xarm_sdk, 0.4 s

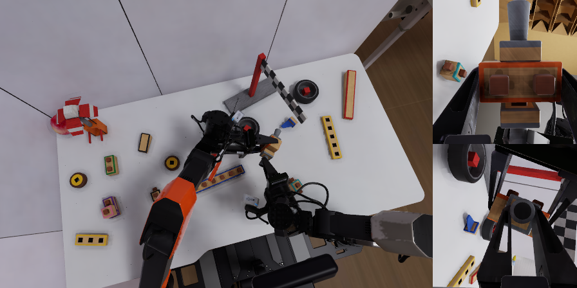R 274 -79 162, 95 5 -31, 31 3 95, 17. L 320 -112 151, -22 -95 -22, 4 -24 97, 63. Camera 177 86 823, 27 -7 -96, -26 -97 0
right.set_servo_cartesian([273.6, -78.6, 162.1, 107.8, 0.5, 93.4])
right.set_gripper_position(153)
left.set_servo_cartesian([320.3, -111.7, 151.0, 102.9, 5.4, -12.0])
left.set_gripper_position(579)

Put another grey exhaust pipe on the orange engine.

right.set_servo_cartesian([279.2, -87.2, 160.4, 107.7, 0.9, 92.2])
right.set_gripper_position(0)
left.set_servo_cartesian([314.3, -113.6, 154.8, 102.5, 5.2, -13.2])
left.set_gripper_position(210)
